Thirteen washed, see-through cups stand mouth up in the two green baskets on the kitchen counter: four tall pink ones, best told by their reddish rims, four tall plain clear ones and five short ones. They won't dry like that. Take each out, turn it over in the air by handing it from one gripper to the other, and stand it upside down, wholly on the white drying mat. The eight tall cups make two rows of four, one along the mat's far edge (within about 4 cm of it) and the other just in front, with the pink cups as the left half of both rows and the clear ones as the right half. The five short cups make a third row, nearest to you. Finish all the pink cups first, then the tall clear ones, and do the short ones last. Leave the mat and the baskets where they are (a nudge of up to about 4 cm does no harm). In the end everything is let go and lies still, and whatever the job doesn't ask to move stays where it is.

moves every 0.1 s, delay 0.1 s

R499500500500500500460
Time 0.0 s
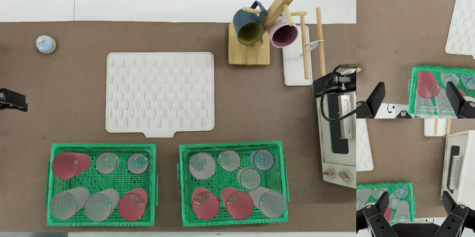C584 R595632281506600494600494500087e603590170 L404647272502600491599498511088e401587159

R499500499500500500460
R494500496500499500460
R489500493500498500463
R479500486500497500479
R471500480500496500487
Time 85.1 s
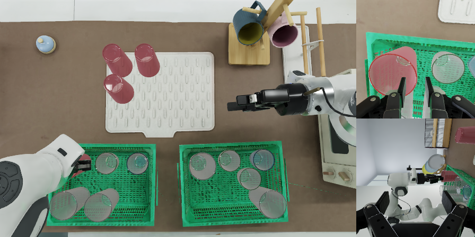C584 R536637275400501490501600500087e605591172 L431683236492600499599508509032e402585126

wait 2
L499510500
L499521500
L498529500
L498533500
L498528501
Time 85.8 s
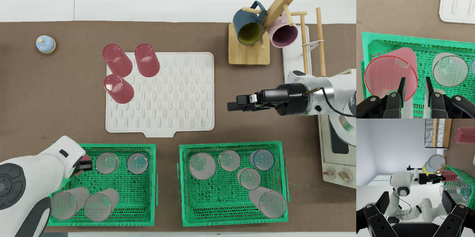C584 R536637275400501490501600500087e605591172 L431688236493600501599507509032e402585126

L499523503
L501514505498500500469
L501508506498500501469
L502504506498500501470
L502503506498500501487
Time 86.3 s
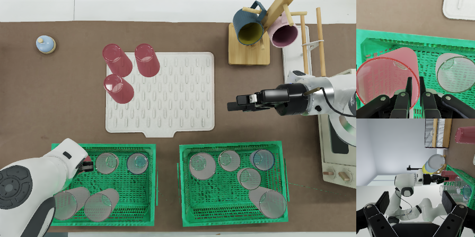C584 R536637275400501490501600500087e605591172 L430693235493600501599507509009e402585127

L502502506498500501495
L502502506498500501495
L502494506498500501495
R499500500 L502487506
R498500500 L502472506
R497500500500501501500 L501459504
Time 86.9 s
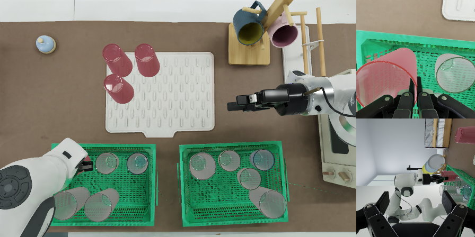C584 R536637275400501490501600500087e605591172 L430692235493600501599507509006e402585126

R497500500 L501451503
R495500501 L501445502499500499495
R494500501500503501500 L501444501
R492500501500503501500 L500445500499500497495
R491499500500504501500 L503446502499500493495
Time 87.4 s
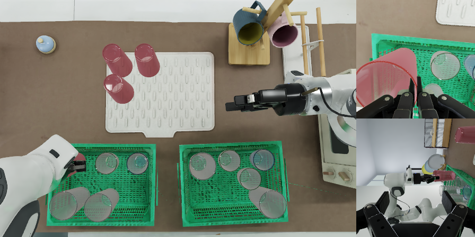C584 R534638275400501490501600500087e605591172 L431676237494600501599506509006e401586123

R489498500500505502500 L506447504499500490495
R489496499500506502500 L507448505499500487495
R488496498500506503500 L512449508499500485495
R489496497500507503500 L516451510499500483495
R490497496500507503500 L518456511499500484495
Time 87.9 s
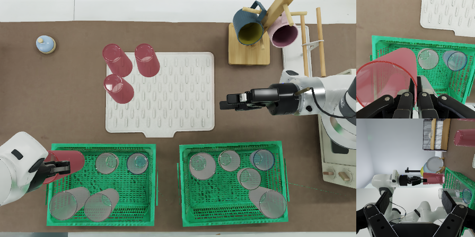C584 R530638276400502493503600500087e604590172 L434657239511599503599489509006e398586119

R489497496500508503500 L523460514499501482495
R488497496500508503500 L528462516499501480495
R490497496500507503500 L524472514498501484495
R489498495500507503500 L526479518498501483495
R489498496501508503500 L530483522498502480495
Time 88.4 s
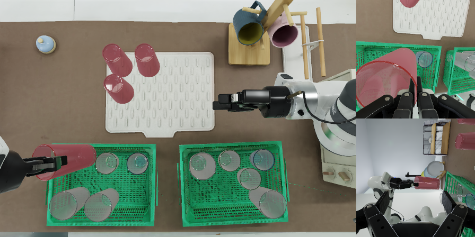C584 R526638276400502498502600499087e603589169 L441643243536593507593464509006e396586120

R487499496501509503500 L535489528499502477495
R486499495501509502500 L537494533500501475495
R485499495502509502500 L538499535500501475495
R486499495502509502500 L538502534500501475495
R487499495502509502500 L538504532500501475495
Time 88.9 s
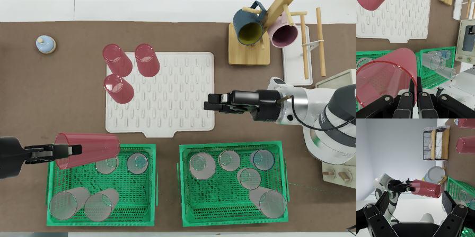C584 R520637277400502505502600498087e602588165 L453637250565576508576435506006e394585125

R487500495502509502500 L538505531500501475495
R488500495502509502500 L538504530500501475495
R488500495502508502500 L538504530500501475495
R489500495502507502500 L537504529501501475495
R490500495502507502500 L536505529501501475495
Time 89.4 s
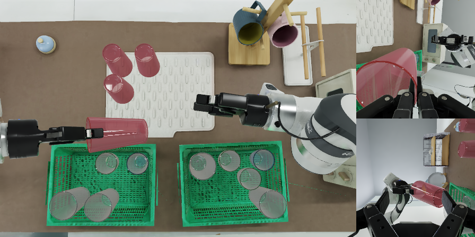C584 R513637277401503512502600498087e600587162 L466636259588547509547412504006e395585136

R492502496502507502500 L534505526501501477495
R493504495503506502500 L532504522500502478495
R496511495503505502500 L527502517500503481495
R498515496502505502500 L523501514500504485495
R500516497502504502500 L518500511500504489495
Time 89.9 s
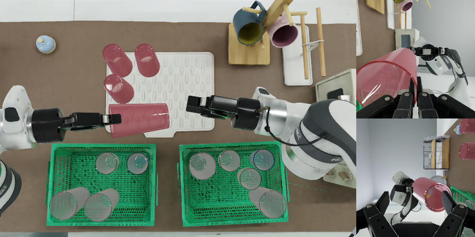C584 R509638276401502516502600498087e600587160 L475637267597519512519402502006e397585146

R500516498502504502500 L515499509500503492495
R500515499502504502500 L513498507500503494495
R500515500502503502500 L512498506499503496495
R499515501502503502500 L512498505499504496495
R499515502502503502500 L511499506499504496495
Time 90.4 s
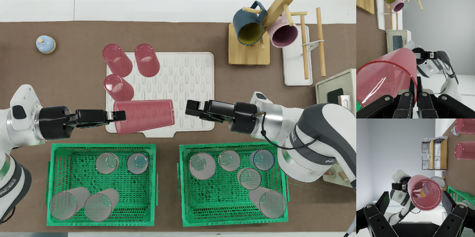C584 R509643275402502518502600498087e599587160 L477637269599511512511401501006e399585150

R499513502502503502500 L511500506500504497495
R499512502502503502500 L511501506500503498495
R500509502502503502500 L511501506499503498495
R500507502502503503500 L511500505499503498495
R500506502501503503500 L511501505499503499495
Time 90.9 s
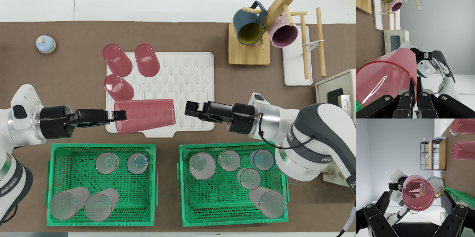C584 R509645275402502518502600499087e599587162 L477637269599509512509400501006e399585151

R500505502501503502500 L510501505499504499495
R500505502502502502500 L510501505499504499495
R500505502502502502500 L510501505499504499495
R500505502502502502500 L510501505499504499495
R500505502502502502500 L510501505499503499495
R500505502502502502500 L509501506
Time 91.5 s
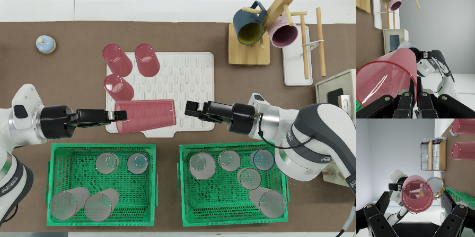C584 R509646275402502518502600499087e599587162 L478637269599508511508400501006e399585151

R500505501501502502500 L506501505
R500503500 L504499503
L503498502
L502498501
R501498500 L503498501
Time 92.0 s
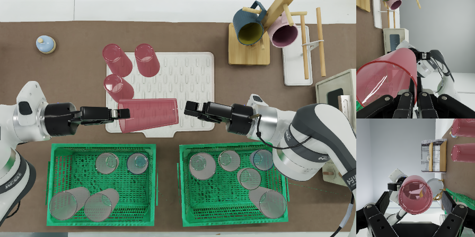C584 R509647275402501520501600499087e599588163 L479637270599508510508400501006e400586153

R501498500 L503498501
L503498501
L503498501
L503498501
L502499501
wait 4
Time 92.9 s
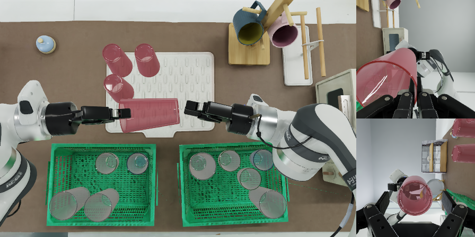C584 R509647276402500520500600500087e599588163 L480637270599508510508400501006e400586154

hold
R490499499
R480498498
R472498498500501500500
R468500500
R473501502
R479501504
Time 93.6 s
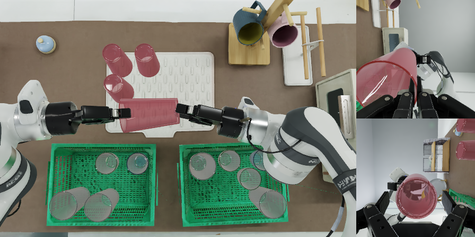C584 R502646273402499520499600500087e598588162 L480637270599508509508400501006e400586154

R488500507500501499460
R494500509500501500460
R496500510500501499460
R497500509500500499460
R498500509500500499460
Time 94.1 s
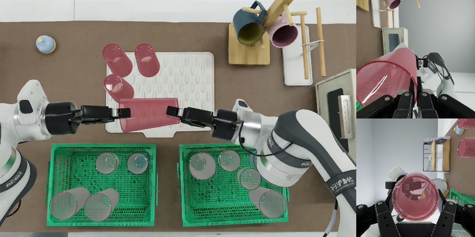C584 R499647272402499521499600499068e597588162 L480637270599508510508400501006e400586154

R498500509500500499460
R499500509 L499501500500501500526
R500500508 L499500500500501500526
R503500509 L495500499500501500526
R505500509 L490501500500500501513
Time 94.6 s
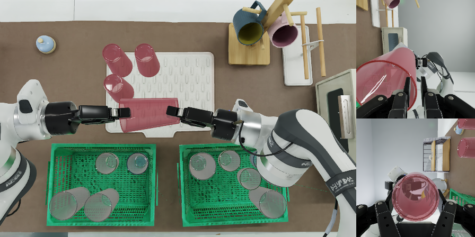C584 R499647272402499521499600499068e597588162 L480636270599507509507400501025e400586154

R506500508 L477502498
R505500507 L464501496
R503500506501499494490 L455501493
R501501505502499489490 L449502489500500504500
R498501508503498481490 L453502484498499509500
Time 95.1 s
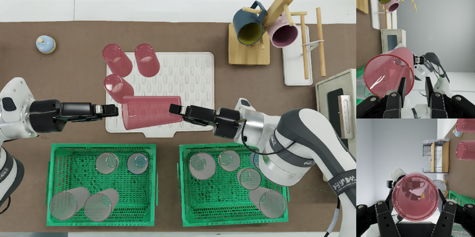C584 R501647274402500522500600500068e597587162 L470635272599506510505400501032e399586153

R495497510503498475490 L458501479496498513500
R490493513502498472490 L466499471494497518500
R486489517503499471490 L471500467493495522500
R484490520503499471490 L476502462493493525500
R484491523503500472490 L479503457493492527500
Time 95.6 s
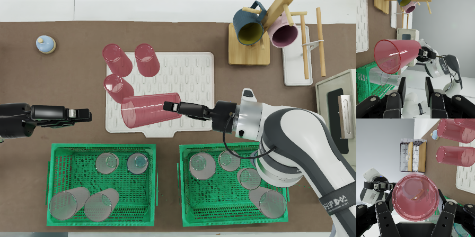C584 R499650276407530519531595505068e596587161 L457635268597523511522403509032e395585146

R484493527503500472490 L481505454493492528500
R483496531503500473490 L480507453493491529500
R482497534504500473490 L478510454494491529500
R481498537504501474490 L477513456494491529500
R480497538505501474490 L476517457494491529500
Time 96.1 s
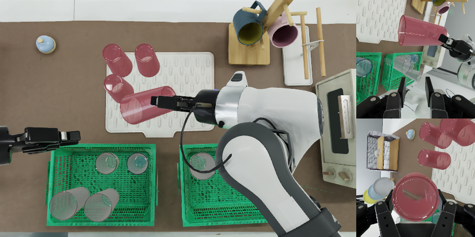C584 R495649280424562518564576510068e593588163 L451635254583554512551417524032e393585127

R480496538505502474490 L476521459495490529500
R480495538505502474490 L476527459495491529500
R481494537504501474490 L475531459494491529500
R484495537504501475490 L475536458494492529500
R486496538505501475490 L474540458494492529500
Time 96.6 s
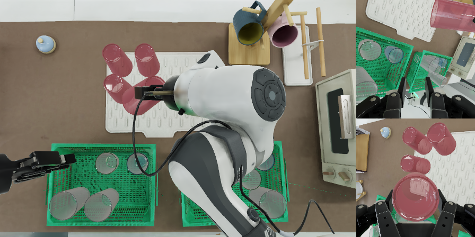C584 R489650287450584521587548516068e586593173 L446641241560579511572441537032e396588114

R490496534504502482490 L478532468496494523500
R491501531505503482490 L477534469497494522500
R494505530505503481490 L475537468496494523500
R496504526505504483490 L476534471497494521500
R495509525506504483490 L476536470497494521500
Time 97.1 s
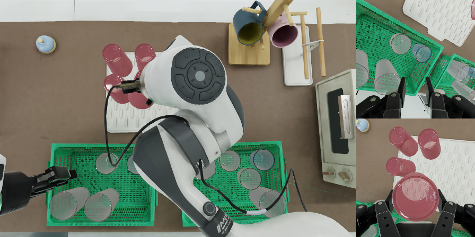C584 R486653291473594522595523520068e577602182 L442652231538592506581464547032e400590108

R496516524506504483490 L474538468497494522500
R498515523506504485490 L475534471498495520500
R499523522506504489490 L475536472498496520500
R500529521506504492490 L473538472498496520500
R503524519505504495490 L475533476499496518500
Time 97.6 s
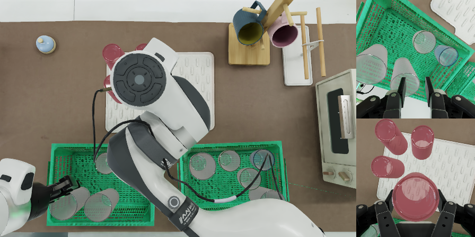C584 R484663293490597524598504521068e569610187 L438663223519598500583483553032e403592104

R503527518505504497490 L475532477499496517500
R504531517506504498490 L475530479500497516500
R504529515506504499490 L476527482501497515500
R503532514506504499490 L477526484501498514500
R502531514506504499490 L477524486502498513500
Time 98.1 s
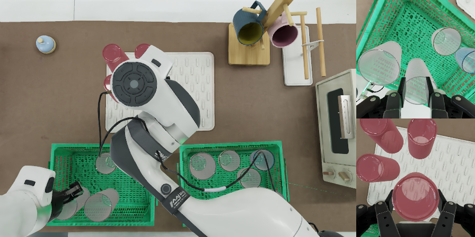C584 R484676295494597523598501521068e567613189 L436673216507600494583498556032e406593103

R501526515506504499490 L478521489503498512500
R499522516505504500490 L479518492503498511500
R497517518505504500490 L480515495504499509500
R497512518506504500490 L480512497505499509500
R496509519506504500490 L481511498505500508500
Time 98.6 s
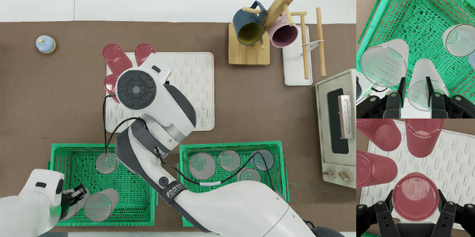C584 R483687296494597523598501521068e566614190 L435679212501600491582504557032e407593102

R497504518506503500490 L481509499505500508500
R497502518506503500490 L482508500505500508500
R496501519506503500490 L482508500505500507500
R495501520506503499490 L482508500505500507500
R494501521506503499490 L482508500505500507500
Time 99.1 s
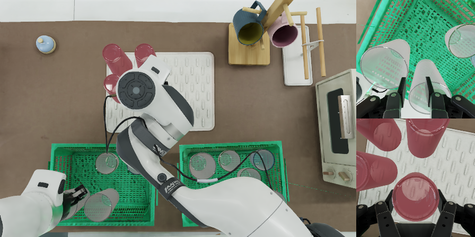C584 R482691296494597523598501521068e565616191 L434681212500600491582505557032e407593102

R494499522506503500490 L483508500505500507500
R495498522506504500490 L483507500505500507500
R496496521506504500490 L483506501505500507500
R497494520506504500490 L483506501505500507500
R498494518506504500490 L483505501505500507500
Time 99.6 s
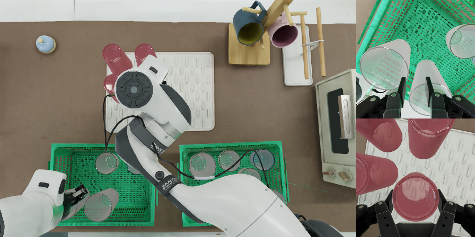C584 R481693297494597523598501521068e564618192 L434681211500600491582505557032e407593102

R498493518506504500490 L483505501505500507500
R499493518505503500490 L483505501505500507500
R499493518505503500490 L483505501505500507500
R499494518505503500490 L483505501505500507500
R499494517505503499490 L486504500505500505500
R499495517505503499490 L491502498504500504500
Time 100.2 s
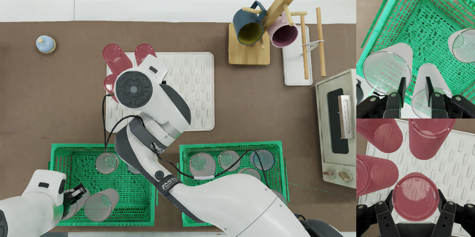C584 R480693297494597524598501520068e564618192 L432682212496600493582507557032e408593101

R499494517505503499490 L495501498503500502500
R499494517505503499490 L497500499
R500494517505503499490 L498500500
R500494517505503499490
R500494516505503499490
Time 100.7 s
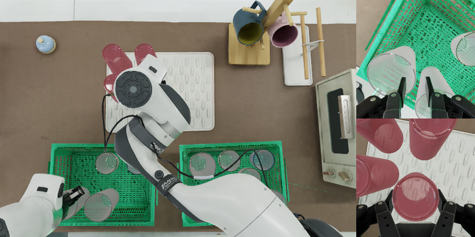C584 R480693298494597524598501521068e563619192 L430683212494600496581507558032e409595099

R500494516505503499490
R500494516505503499490
R500494517505503499490
R500494517505503499490
R500495514504503500490
R500496512504503500490
R500496511504503500490
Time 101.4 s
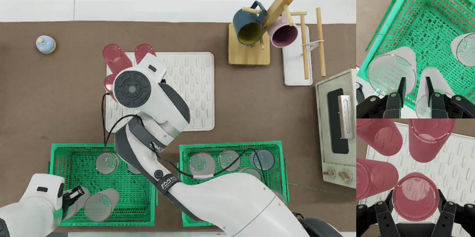C584 R480693299494597525598501520068e563619193 L430683212494600496581507558032e409595098

R500496511503503500490
R500496511503503500490
R500496511503503500490
R500496511503503500490
R500496511503502500490
R500496511503502500490
R500497509503502500490
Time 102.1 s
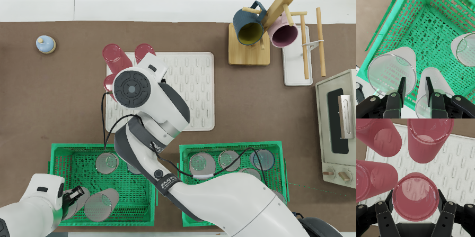C584 R480692299494596526598500519068e563619193 L430683212494600496581507558032e409595098

R500498508503502500490
R500498507
R500498507
R500498507
R500498507
R498498512 L499510499
